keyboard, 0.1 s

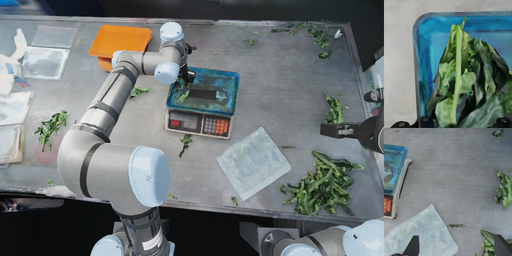R 362 523 192, 2 88 47, 100 -1 -2, 88. L -98 812 528, 0 100 0, 98 0 -18, 53. Camera 942, -6 93 35, 100 6 0

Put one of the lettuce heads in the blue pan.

-
